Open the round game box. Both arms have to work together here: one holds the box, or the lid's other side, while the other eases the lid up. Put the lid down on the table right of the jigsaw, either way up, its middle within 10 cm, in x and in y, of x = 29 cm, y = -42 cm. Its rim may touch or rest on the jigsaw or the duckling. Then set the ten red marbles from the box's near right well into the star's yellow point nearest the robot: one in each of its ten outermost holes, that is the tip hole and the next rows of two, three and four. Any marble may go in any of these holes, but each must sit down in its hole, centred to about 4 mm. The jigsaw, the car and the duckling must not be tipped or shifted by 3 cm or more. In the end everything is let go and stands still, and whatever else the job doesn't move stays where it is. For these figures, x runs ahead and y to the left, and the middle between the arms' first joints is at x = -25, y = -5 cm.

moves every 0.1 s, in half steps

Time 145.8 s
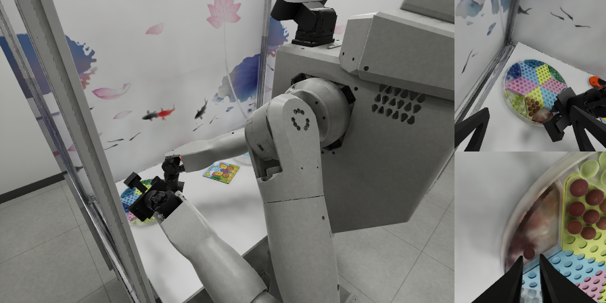C535 R437705450487599499401487501018e547637480 L426652408439546565555466576089e534644296

R500516488
R504516492
R500508496
R498502500
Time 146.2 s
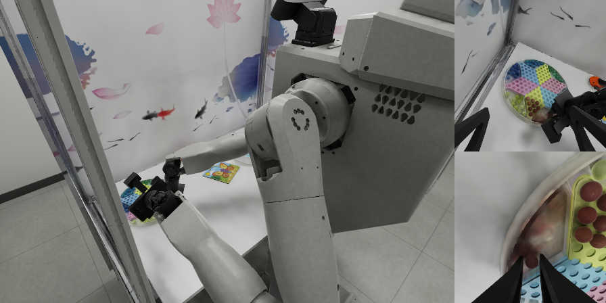C535 R437708450487599499401487499018e547638479 L426652408439546565555466576089e534644296

R498500500502500500492
R498498498500500500492
R504498502500502500495
R508500508
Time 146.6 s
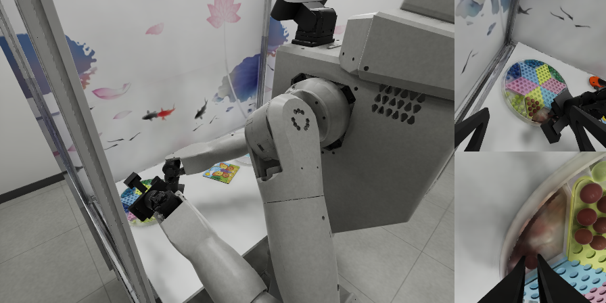C535 R437708450487599499401487499013e547637479 L426652408439546565555466576089e534644296

R506492508e500490516
R502480504e496486518
R498470508
R494464508
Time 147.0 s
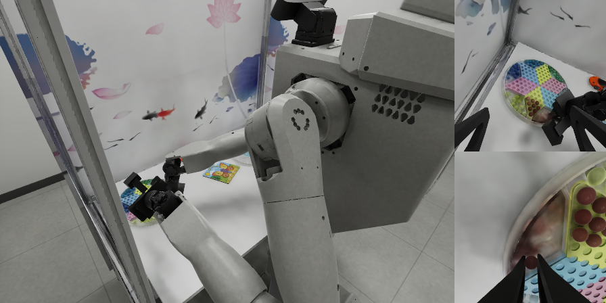C535 R437705449487599499401487499013e547636481 L426652408439546565555466576089e534644296

R488460500498504500500
R482458492496508500500
R470464484494512500500
R460474478494514500500
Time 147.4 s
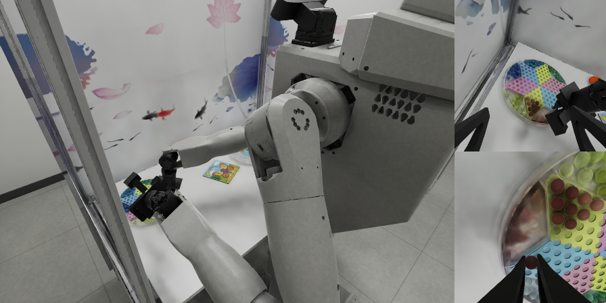C535 R434699450488599498401488506013e544634480 L426652408439546565555466576089e534644296

R458486470492514500500
R462496472492514500500
R472508482494512500500
R480514488496508500500
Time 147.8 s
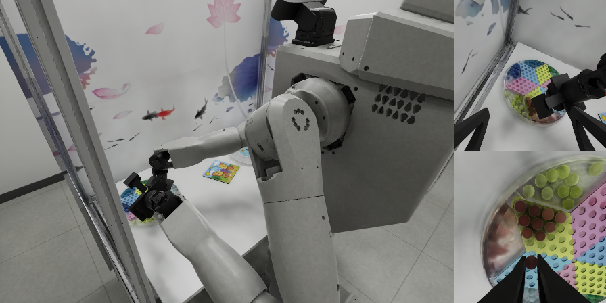C535 R427697446487599495402487514013e539632474 L426652408439546565555466576089e534644296

R492514490496504498500
R496510494
R498504498
Re498494508
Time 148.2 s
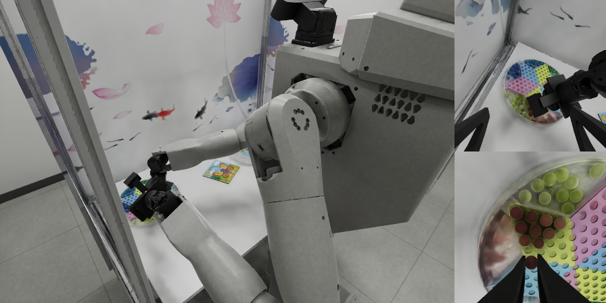C535 R426699444487599494402489517013e537632471 L426652408439546565555466576089e534644296

Re498494510
R500498504
R498496504
hold
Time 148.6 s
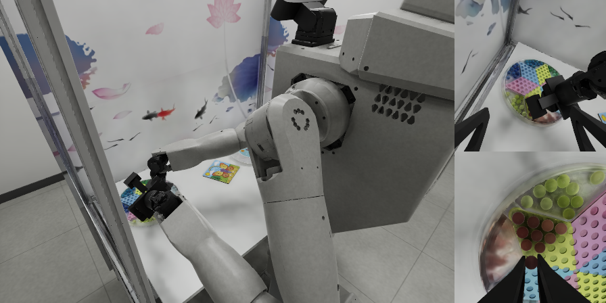C535 R426699443488599493402489516013e537632472 L426652408439546565555466576089e534644296

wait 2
R502508508
R504514514500502500500
R504516512
R502516504
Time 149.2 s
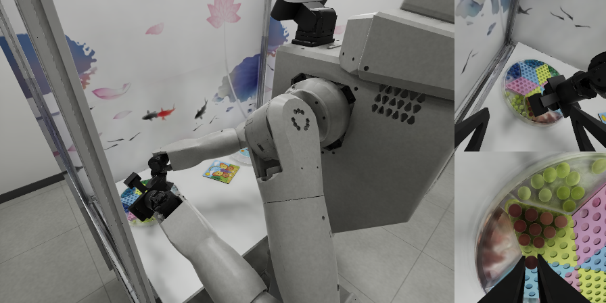C535 R426701446487599494402488517013e537632472 L426652408439546565555466576089e534644296

R500510494
R498508488
R500506492
R500506494
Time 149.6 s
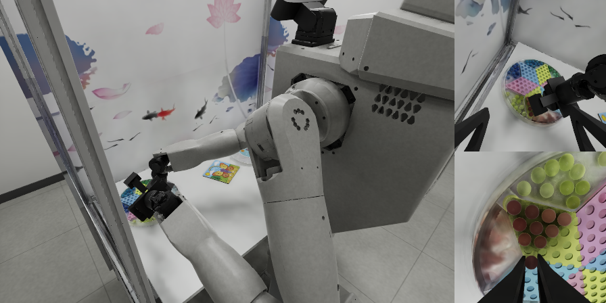C535 R426702447488599494402489518013e537632472 L426652408439546565555466576089e534644296

R500504494500498500506
R500502494500498500506e496494506
R500500494498500500505e496494506
hold
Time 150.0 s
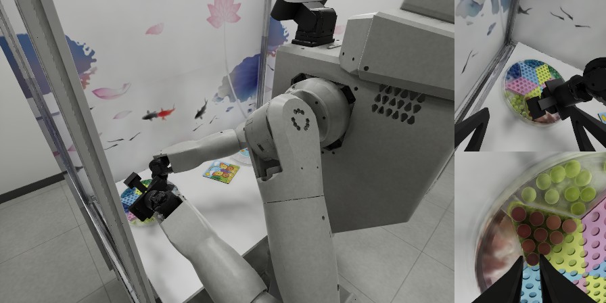C535 R426703445488599494402489518018e537632472 L426652408439546565555466576089e534644296

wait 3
R500502498
R502500504
R504500508
R504496508
R502490502
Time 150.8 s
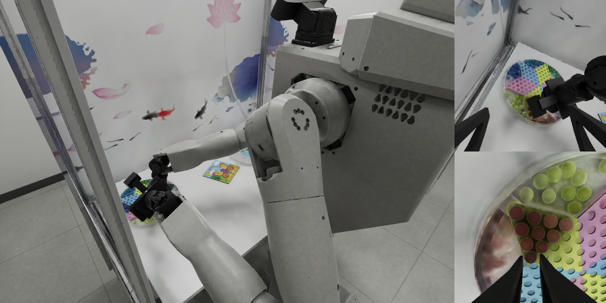C535 R426703445487599493402489517018e537632473 L426652408439546565555466576089e534644296

R502486502
R500486502
R502474500
R506464502e498482526
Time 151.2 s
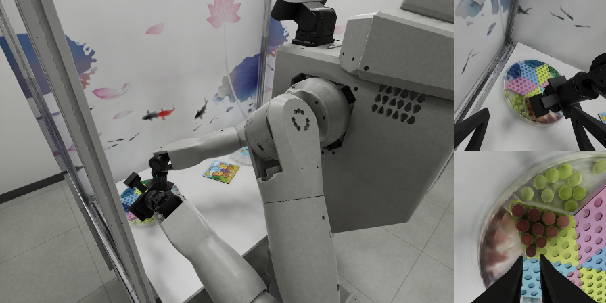C535 R426700445487599494402489517018e537631474 L426652408439546565555466576089e534644296

R522446504500500500532e512482548
R534432512502500500532
R552436514502500500540
R562442514502500500540
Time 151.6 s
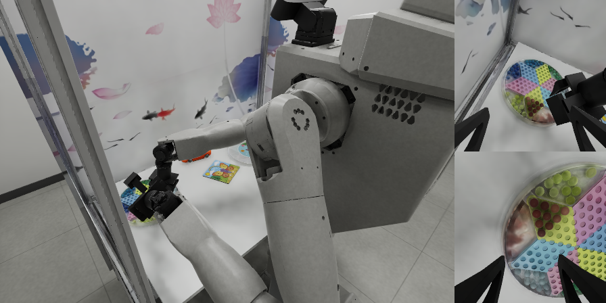C535 R432688445488599493402489518058e541628484 L426652408439546565555466576089e534644296

R552458512500500500532
R536474514500500500514
R518492510
R506498504
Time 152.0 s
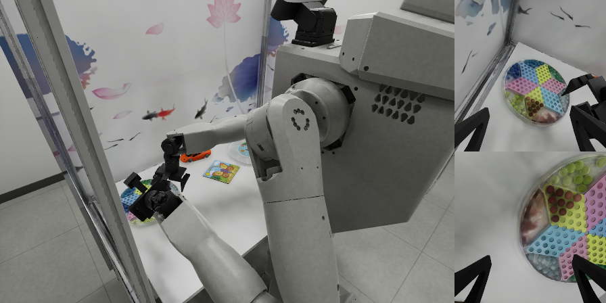C535 R441682448488599493402489518089e547628492 L426652408439546565555466576089e534644296

hold
R500498496
hold
hold
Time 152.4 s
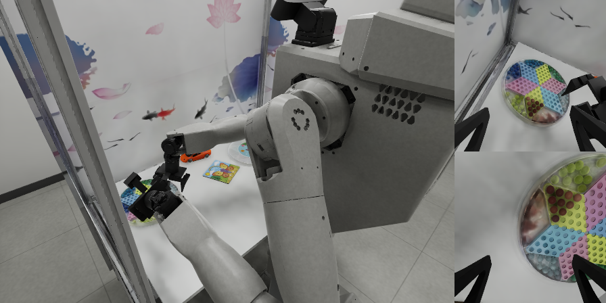C535 R441682448488599493402489518089e547628492 L426652408439546565555466576089e534644296

hold
hold
hold
hold
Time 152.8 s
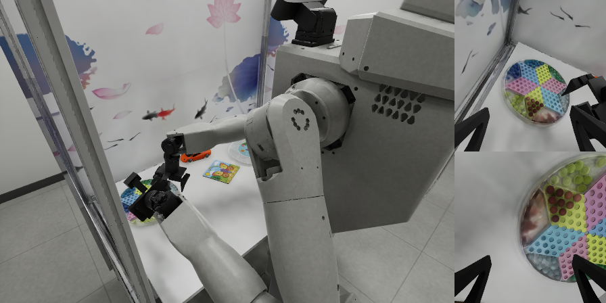C535 R441682448488599493402489518089e547628492 L426652408439546565555466576089e534644296

hold
hold
hold
hold
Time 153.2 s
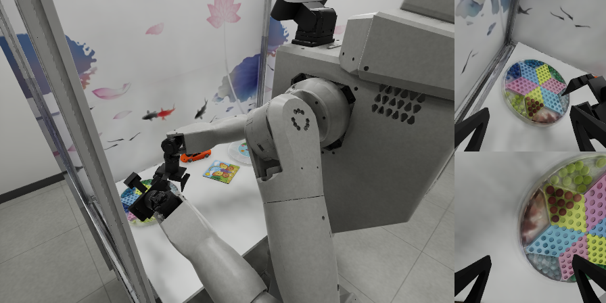C535 R441682448488599493402489518089e547628492 L426652408439546565555466576089e534644296

done
